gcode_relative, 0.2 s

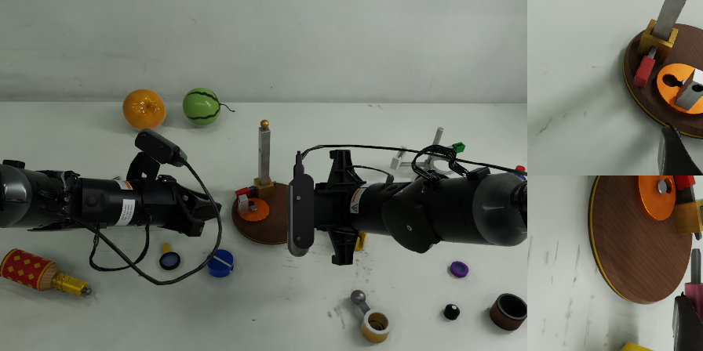R 455 -54 73, 66 36 -66, 70 1 72, 10. L 469 100 58, 49 -68 -54, -74 -65 15, 24. Camera 18 28 527, 74 -2 -67, -1 -100 1

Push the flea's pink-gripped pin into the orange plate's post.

T1 G91 G1 X-1.2 Y15.6 Z0.2 A0.4 B-5.0 C5.6 S8.0
T2 G91 G1 X-0.6 Y0.0 Z-0.8 A0.0 B0.0 C0.0 S24.3
